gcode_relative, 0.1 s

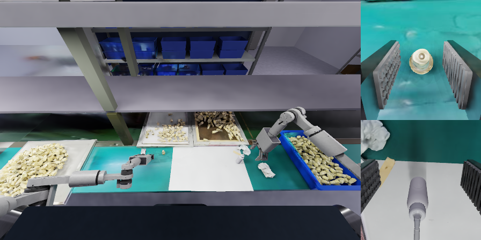R 429 -462 121, -1 -1 -100, -100 -1 1, 68. L 461 223 37, 57 -1 -82, -2 -100 0, 37. Base. Camera 59 1 818, 69 0 -73, 0 -100 0

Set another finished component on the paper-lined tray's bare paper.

T1 G91 G1 X0.0 Y0.0 Z0.0 A0.0 B0.0 C0.0 S69.8
T2 G91 G1 X0.1 Y0.2 Z-2.1 A0.0 B0.0 C0.0 S38.7
